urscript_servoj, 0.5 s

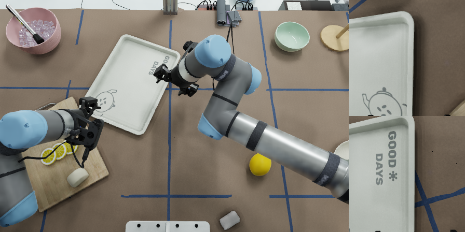R joints 37 -41 65 -49 113 95, 571 -1 67, 15 38 -91, -34 -85 -41, 88. L joints -28 -103 -107 -119 -90 40, 441 246 81, 38 -15 -91, -85 34 -41, 88. Camera 194 -16 794, 34 -1 -94, 0 -100 1
servoj([0.6450, -0.7139, 1.1394, -0.8623, 1.9788, 1.6589]) # right
rq_move(0) # right
servoj([-0.4919, -1.7902, -1.8672, -2.0748, -1.5694, 0.6899]) # left
rq_move(0) # left

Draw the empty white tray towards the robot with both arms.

servoj([0.6422, -0.6931, 1.0937, -0.8395, 1.9837, 1.6626]) # right
rq_move(119) # right
servoj([-0.5003, -1.8104, -1.8192, -2.1027, -1.5869, 0.7023]) # left
rq_move(118) # left
